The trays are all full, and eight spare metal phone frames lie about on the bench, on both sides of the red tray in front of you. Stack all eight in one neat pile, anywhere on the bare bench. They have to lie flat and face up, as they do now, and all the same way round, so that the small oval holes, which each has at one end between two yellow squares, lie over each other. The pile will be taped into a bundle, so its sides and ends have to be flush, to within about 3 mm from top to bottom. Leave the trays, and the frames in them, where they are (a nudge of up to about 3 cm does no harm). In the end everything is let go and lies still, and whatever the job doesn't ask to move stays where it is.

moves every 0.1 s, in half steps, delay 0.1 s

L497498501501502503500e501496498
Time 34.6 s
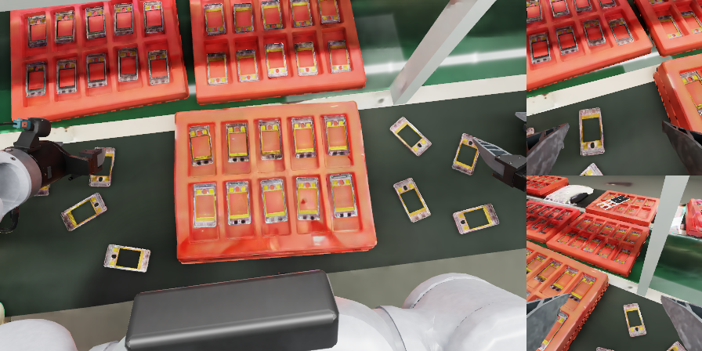C575 R588627305459559570587501550082e596598184 L417661307510584554599498485082e381572208

L488492502504506506500e503484497
L478482500506514511500e508466492
L471476497507524520500e511450494
L473474493505534526500e517436501
L484476487500546530500e521424513
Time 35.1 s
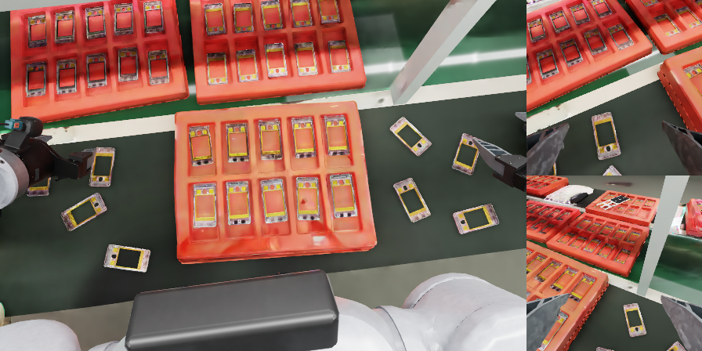C575 R588627305459559570587501550082e596598184 L413657307509582556595509471082e383564208

L496482479494558536500e525416528
L511494468485568537500e531414545
L525508456476576538500e534418564
L529520445469580537500e537426578
L532528438464582535500e539440588
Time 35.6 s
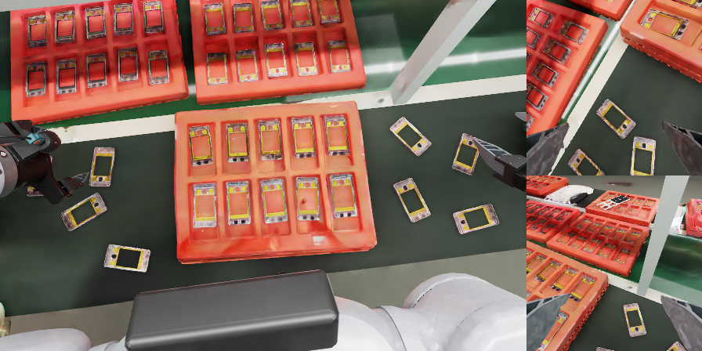C575 R588627305459559570587501550082e596598184 L415655300512591540555527421082e390546218

L532532433461578531500e538454591
L526530437463572528500e537470589
L519526443467562521500e533482577
L513520458476546516500e525490560
L508512475485528511500e515496537
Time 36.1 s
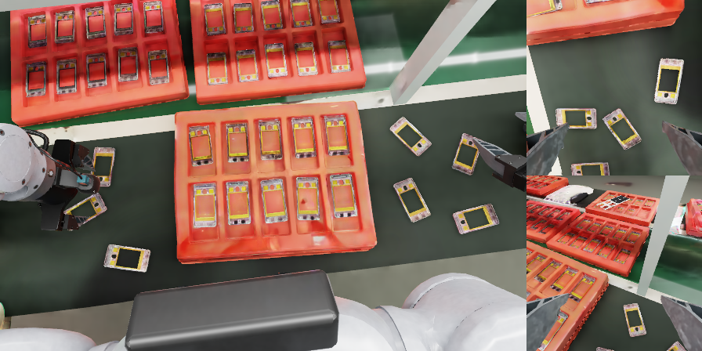C575 R588627305459559570587501550082e596598184 L421662285503600505492505400082e398536237

L505506489494510504500e506500516
hold
hold
hold
hold
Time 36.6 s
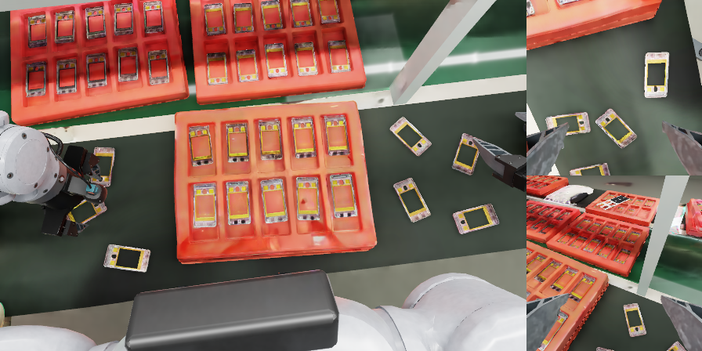C575 R588627305459559570587501550082e596598184 L422663282500600500484500401082e400536242

L501512492500500500483
L502522486500500500483
L505554461498500499491
L507578447
L512600423494496498500
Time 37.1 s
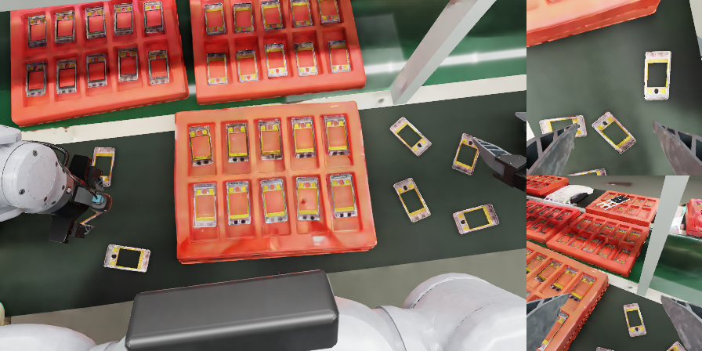C575 R588627305459559570587501550082e596598184 L422670279499600502484502401066e398540244

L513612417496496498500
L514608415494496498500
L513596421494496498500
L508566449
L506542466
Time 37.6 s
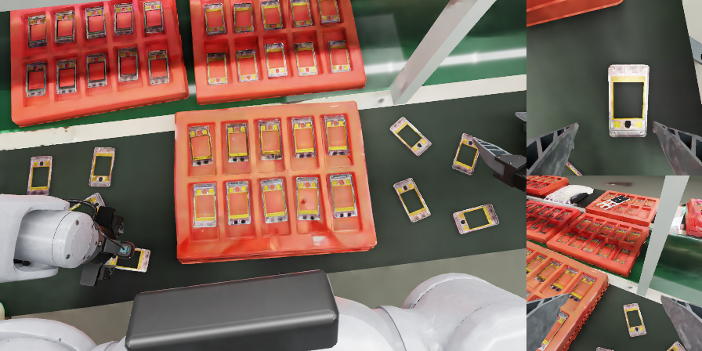C575 R588627305459559570587501550082e596598184 L424694262500600501487501401066e390559253

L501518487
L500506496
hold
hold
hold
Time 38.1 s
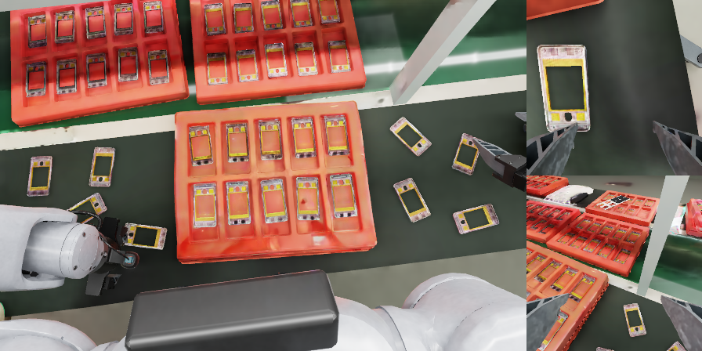C575 R588627305459559570587501550082e596598184 L425698259500600500487500401066e389564254

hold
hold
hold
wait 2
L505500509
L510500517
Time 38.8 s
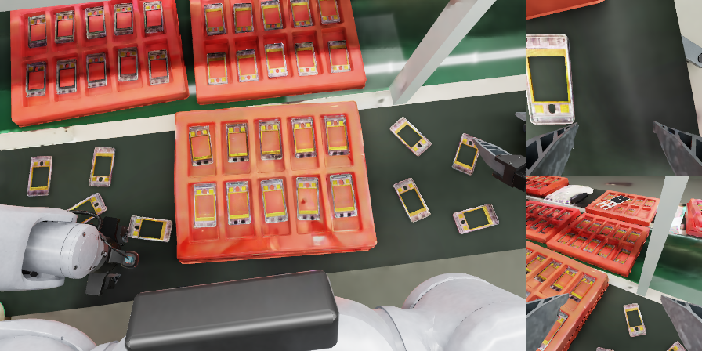C575 R588627305459559570587501550082e596598184 L425698259500600500487500401066e389564255

L524500536
L537500552
L544500561
L544500561
L532500543
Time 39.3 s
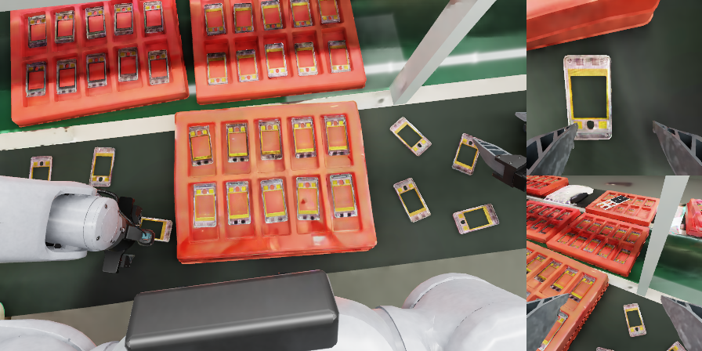C575 R588627305459559570587501550082e596598184 L432698270500600500488500401066e392567260

L521502528
L509502510
L503500503
hold
hold
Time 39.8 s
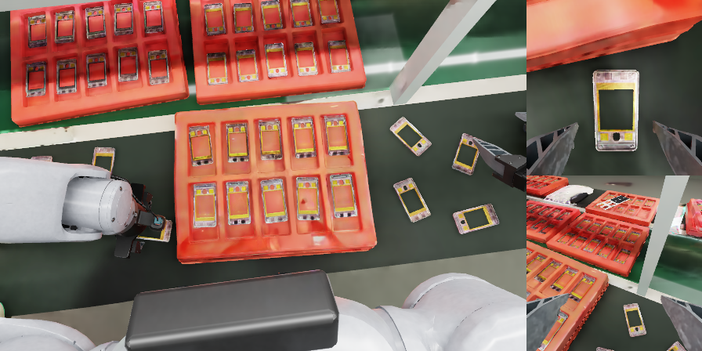C575 R588627305459559570587501550082e596598184 L436698276500600500487500401066e394569265

L501512498
L501526498
L501534498
L502536496
L502526496
L502516496e518502520
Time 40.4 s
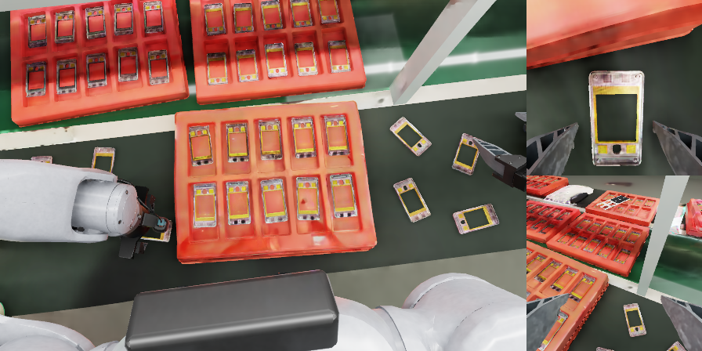C575 R588627305459559570587501550082e596598184 L435704276500600500487500401066e396573267

L503506499498498499476e519494521
L498502499500500500476
L499500502500500500487
L500500500500500500495
L500500500500500500495
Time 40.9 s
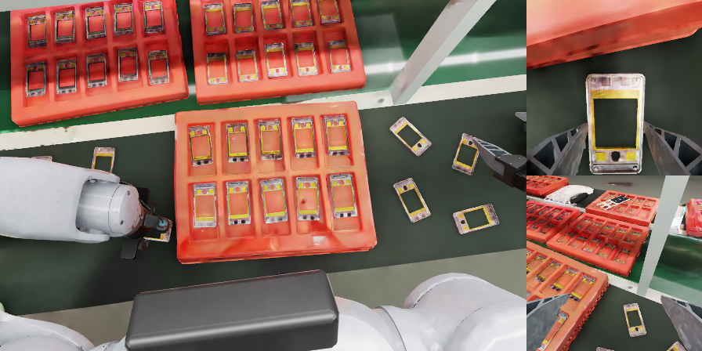C575 R588627305459559570587501550082e596598184 L436706275500600500488500401048e397573269

L500500500500500500495
L500484500500490500505
L499468502500480500500
L502462505501456498500
L503462508501436498500
L504478510503418499500e462518450
L506492511503408499500e470528457
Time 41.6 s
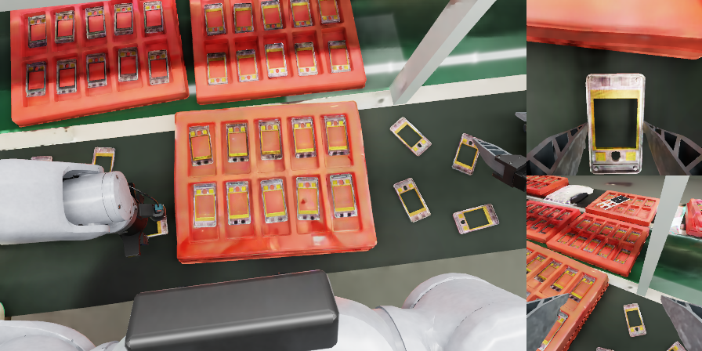C575 R588627305459559570587501550082e596598184 L435699276500600500526500404048e391572261

L501500507500408500500
L501500507501406498500
L501500507501404498500e491512485
L501502507501406498500e502496505
L498510510499418502500
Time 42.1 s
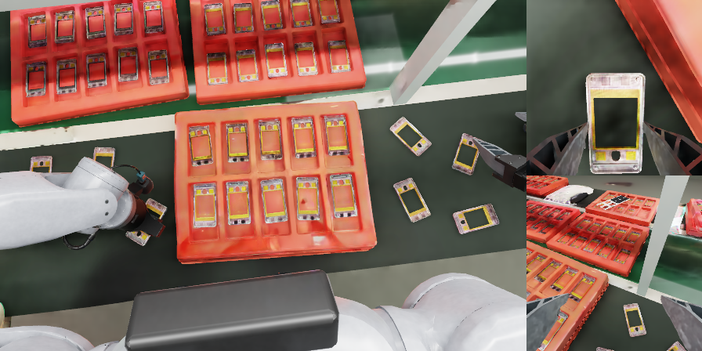C575 R588627305459559570587501550082e596598184 L436698278501600500591499459048e386579253

L500518506499428502500
L503518503500452500500e512498524
L503514499500470500500e517488531
L497506501499488502500
hold
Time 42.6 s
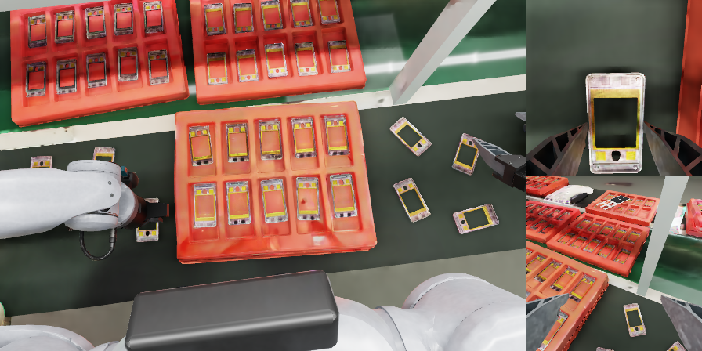C575 R588627305459559570587501550082e596598184 L436702279500600500600500507048e388579257

hold
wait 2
L501512498
L501524498
L501522498e522492535
L502512501e526482537
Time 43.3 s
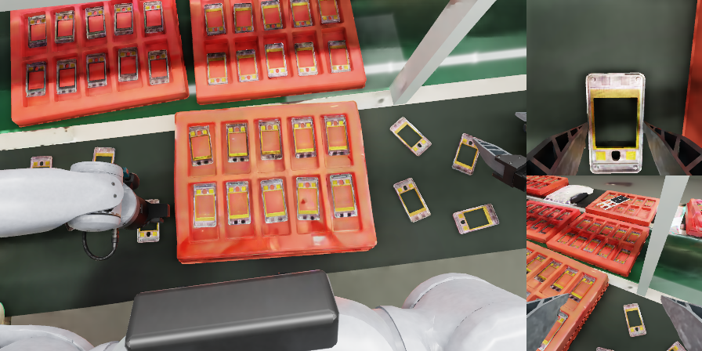C575 R588627305459559570587501550082e596598184 L436704278501600499600499508048e389579259

L495502502
hold
hold
hold
hold
L502500501502500501518
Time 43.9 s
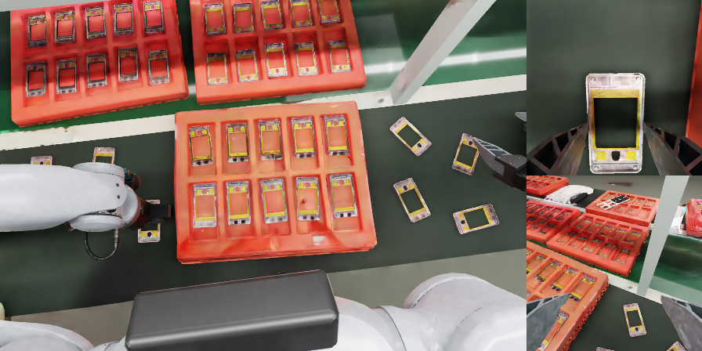C575 R588627305459559570587501550082e596598184 L436705279500600499600500507048e392577263

L500500500502500501518
L499484497500504500512
L494468498e509458504
L474462506500520500500e508442497
L452462512502538501500
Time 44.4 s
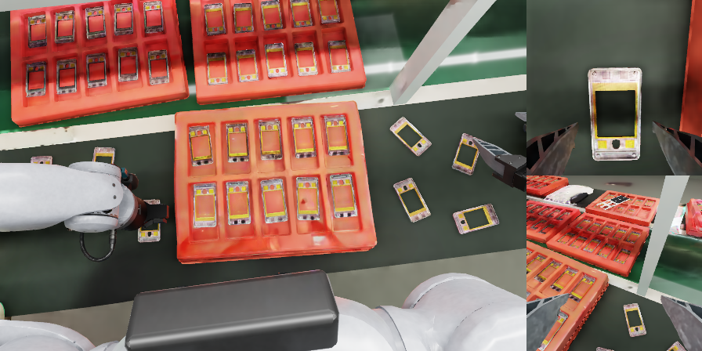C575 R588627305459559570587501550082e596598184 L435701278501600499600499503065e392573263

L421478517502556501500
L404492518502570501500
L386498520503574503500
L386498520501578503500
L393498518500570504500
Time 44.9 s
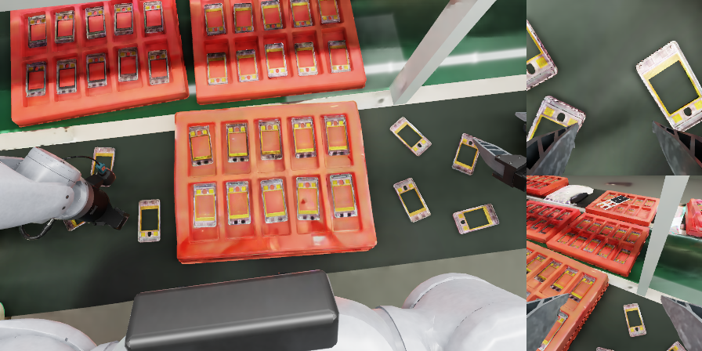C575 R588627305459559570587501550082e596598184 L415698282502600500583498445065e392563258

L404498518500562504500
L434500512501542503500
L456500508501526503500
L481500503500512500500
L493500501
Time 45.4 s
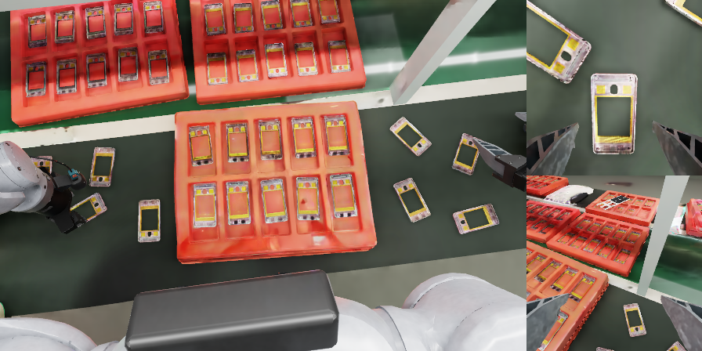C575 R588627305459559570587501550082e596598184 L398698285500600500554500416065e395559261

L502500501
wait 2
L502514501
L503526499
L501534498
L501536498
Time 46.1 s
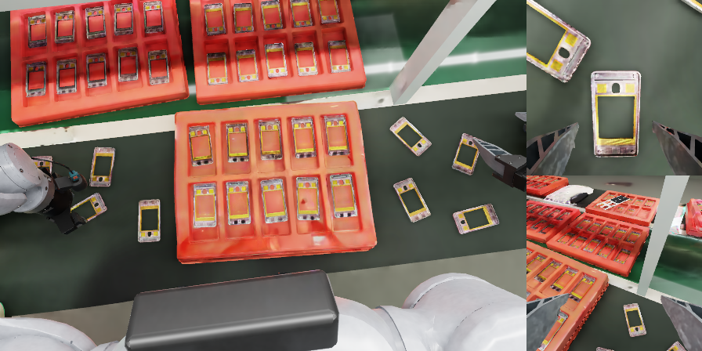C575 R588627305459559570587501550082e596598184 L397701285500600500553500415065e395561262

L501526498
L502516501
L501508503500500500477
L501504503500500500477
L501500503502500501487
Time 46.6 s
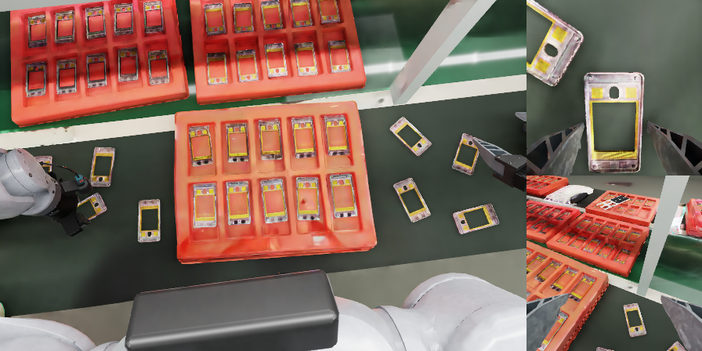C575 R588627305459559570587501550082e596598184 L397706284500600499553499415052e395566264

L501500503503500499495
L501500503501500498495
L499500502500500500495
L499500502500500500505
hold
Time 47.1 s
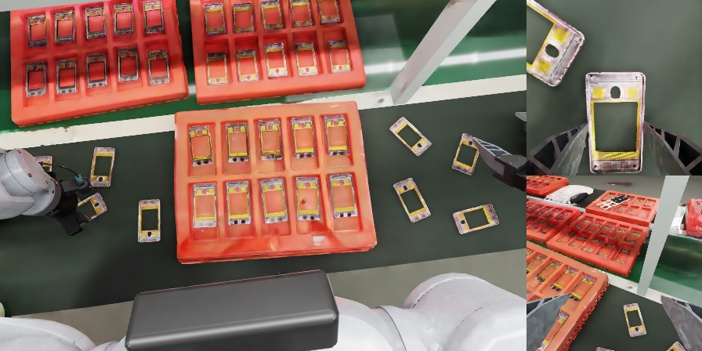C575 R588627305459559570587501550082e596598184 L397706284500600500553500415048e395565264

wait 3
L502484501500502500500
L504468500500504500500
L513462501500522500500
L522462500500538500500
L540476502500558500500
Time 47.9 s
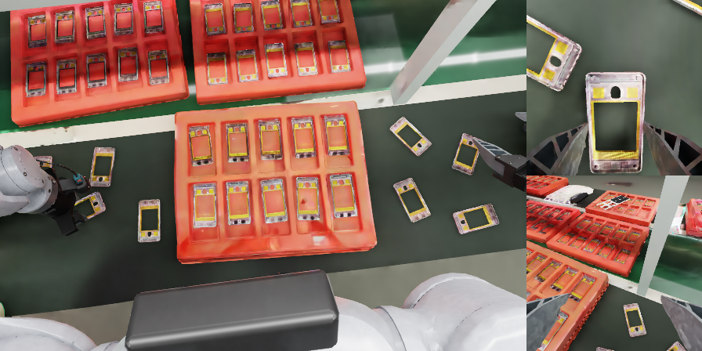C575 R588627305459559570587501550082e596598184 L399700285500600500544500410048e397561264

L549492501500574500500
L556500500499582502500
L558500496499586502500
L562500497498586499500e552494541
L560500497497586501500e554496537
